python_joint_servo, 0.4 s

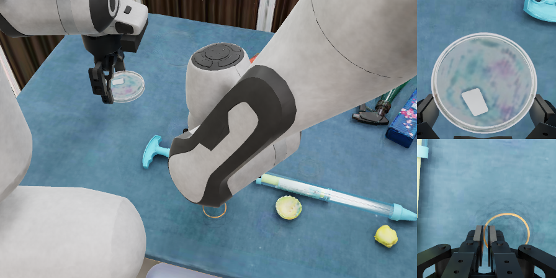R joints 44 18 8 -139 -7 156 92, 298 139 42, 0 -1 -100, -98 -17 0, 5. L joints 17 4 3 -144 0 149 55, 437 411 112, 0 0 -100, -98 -19 0, 82. Camera -111 8 722, 60 21 -77, 33 -94 0
right.servo_j([0.768, 0.310, 0.140, -2.421, -0.114, 2.721, 1.611])
right.gripper.move(0.005)
left.servo_j([0.299, 0.074, 0.055, -2.517, -0.006, 2.593, 0.957])
left.gripper.move(0.082)

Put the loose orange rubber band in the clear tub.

right.servo_j([0.755, 0.286, 0.148, -2.440, -0.102, 2.723, 1.590])
right.gripper.move(0.000)
left.gripper.move(0.042)
